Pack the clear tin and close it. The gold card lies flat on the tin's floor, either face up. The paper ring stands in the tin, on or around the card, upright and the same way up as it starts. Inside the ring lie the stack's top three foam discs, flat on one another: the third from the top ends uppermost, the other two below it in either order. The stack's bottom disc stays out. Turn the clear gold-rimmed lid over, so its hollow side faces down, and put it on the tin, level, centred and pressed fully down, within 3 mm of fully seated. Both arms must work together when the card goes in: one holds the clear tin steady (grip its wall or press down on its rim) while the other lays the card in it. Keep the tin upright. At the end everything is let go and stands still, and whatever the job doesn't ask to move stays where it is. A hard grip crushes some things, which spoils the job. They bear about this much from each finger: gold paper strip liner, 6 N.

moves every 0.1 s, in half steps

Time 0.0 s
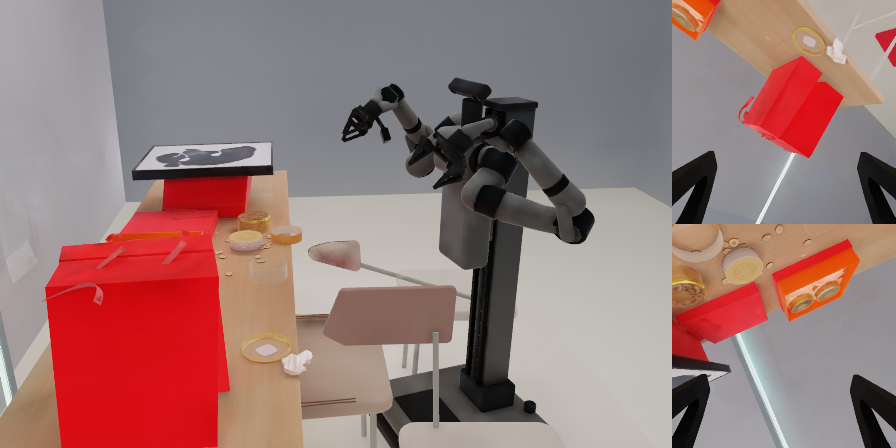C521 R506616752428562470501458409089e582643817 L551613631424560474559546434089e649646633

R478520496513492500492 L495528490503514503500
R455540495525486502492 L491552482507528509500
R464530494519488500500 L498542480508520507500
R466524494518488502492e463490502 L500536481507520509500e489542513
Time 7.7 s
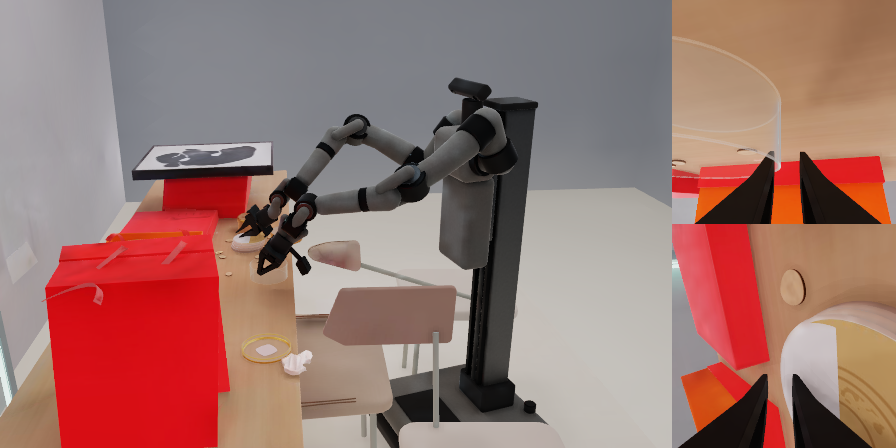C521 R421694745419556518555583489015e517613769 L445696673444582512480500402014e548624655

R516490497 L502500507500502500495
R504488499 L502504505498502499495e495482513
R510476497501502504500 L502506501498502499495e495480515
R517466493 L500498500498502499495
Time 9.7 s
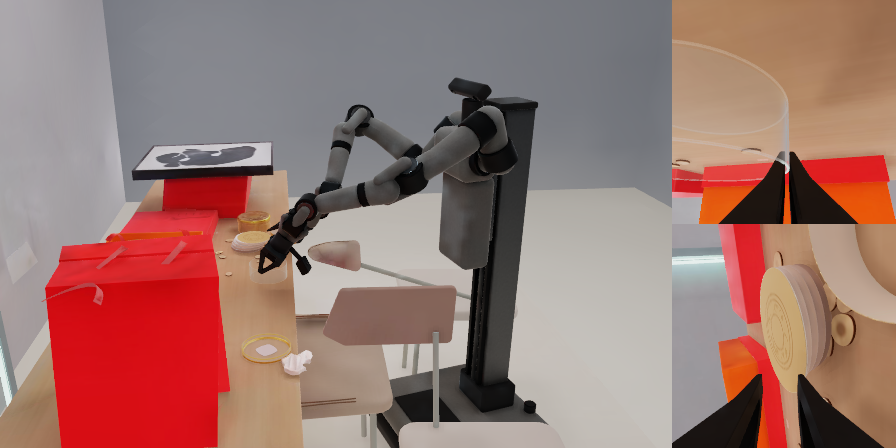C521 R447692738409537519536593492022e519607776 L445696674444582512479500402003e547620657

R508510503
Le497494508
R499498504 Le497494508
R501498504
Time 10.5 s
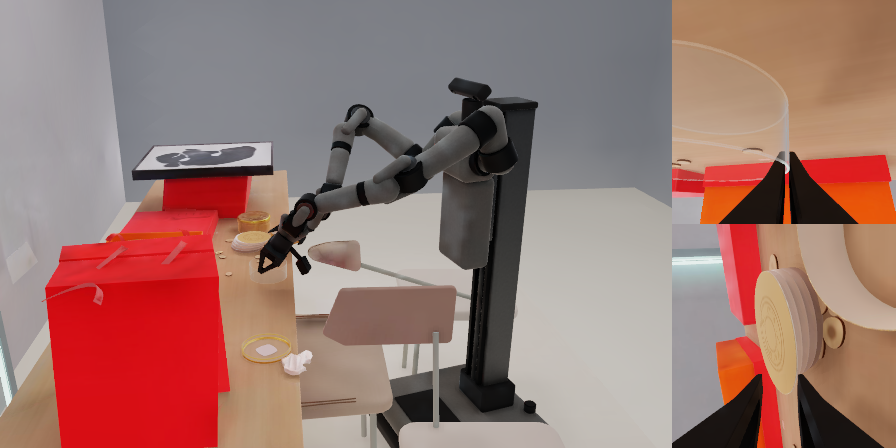C521 R447693738409536520535593492022e519607775 L445696674444582512478500402003e547619658

hold
hold
R497510503
R494520506
R483518507
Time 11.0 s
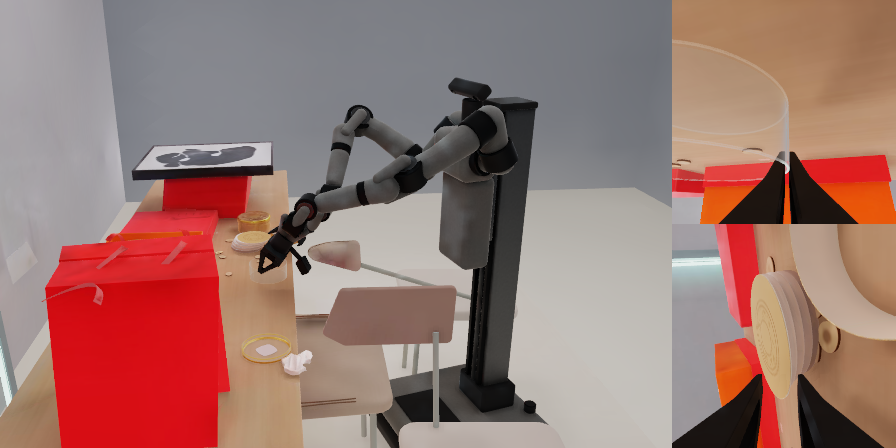C521 R446694739409536520535593492022e519607775 L445696674444582512478500402003e547619658

R475512506
R478506501
R487504500
R496502501500500500495
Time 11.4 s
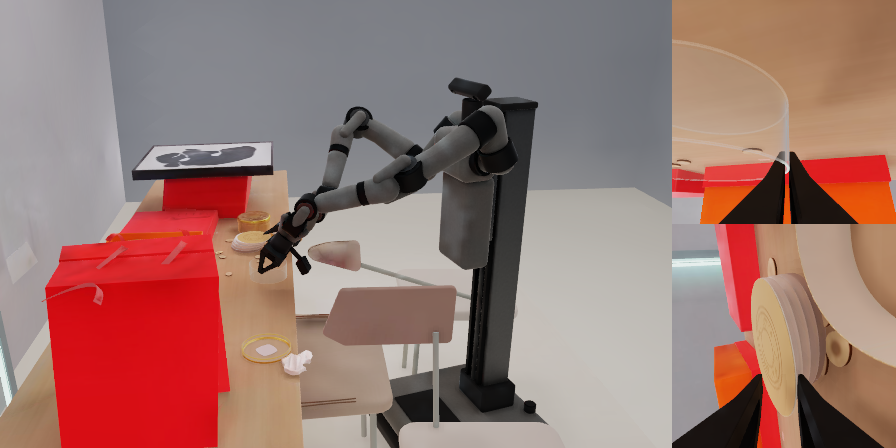C521 R443695740409536520535593492021e518608774 L445696674444582512478500402003e547619658

R497500501500500500495
R500496500500500500490
R498492499500500500491
R496480499500500500493
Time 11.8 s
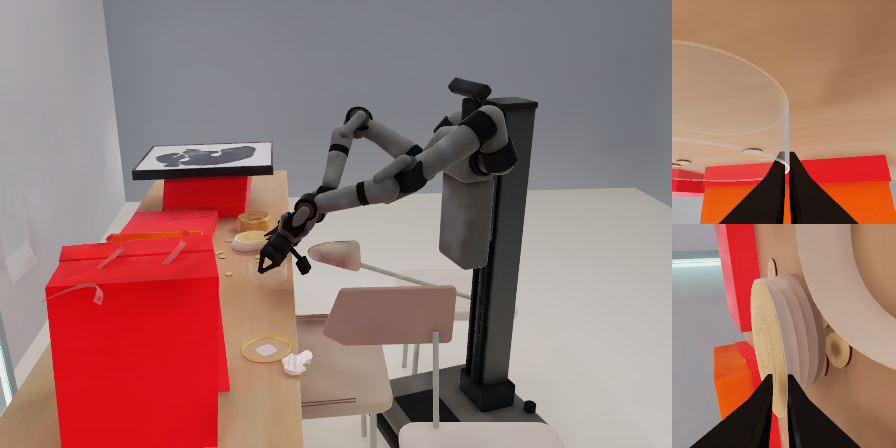C521 R443694740409535520535593492008e518608774 L445696674444582512478500402003e547619658

R496470499500500500495
R496466501500500500495
R497468501
R497468501
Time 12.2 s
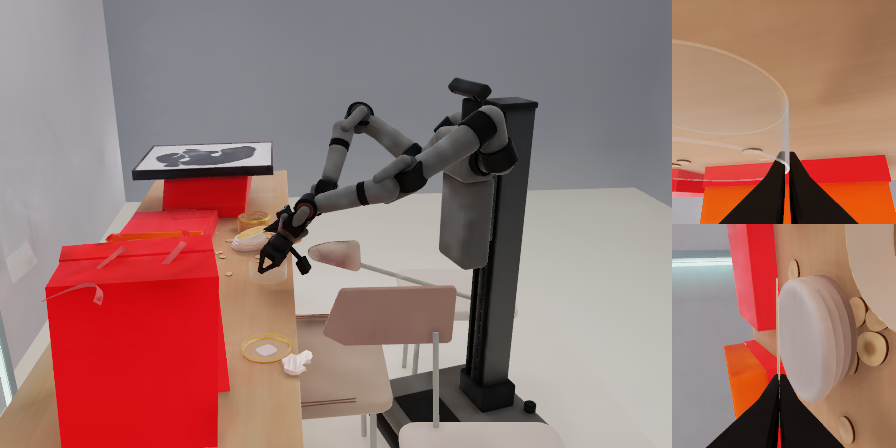C521 R442688740408535521534594493000e519604775 L445696674444582512478500402003e547619658

R497464501
R498476499
R499492497
hold
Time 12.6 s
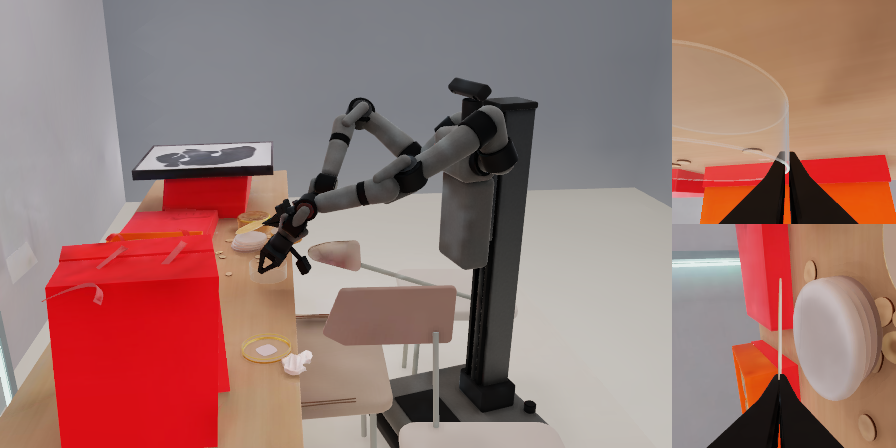C521 R441684740408534521533594493000e520602775 L445696674444582512478500402003e547619658

hold
hold
hold
hold
hold
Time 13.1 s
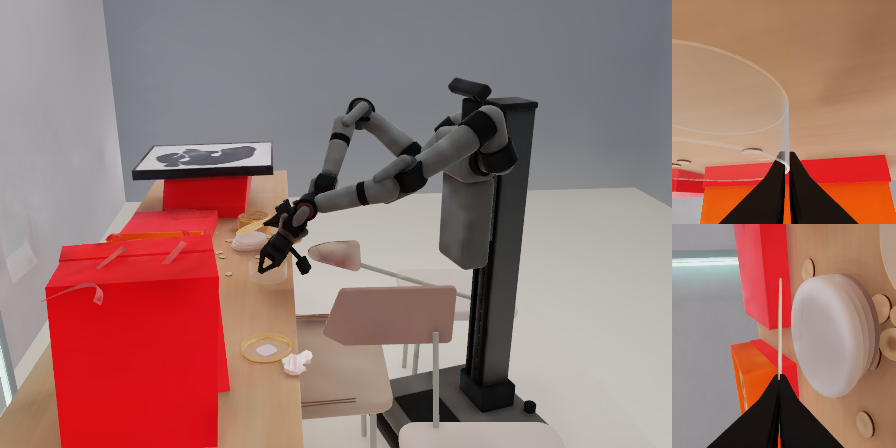C521 R441684740409535520534594493000e520601775 L445696674444582512478500402003e547619658

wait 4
R510494472499486497500
R518490443499474496500
R512486447500478500500
R507478445501476503500
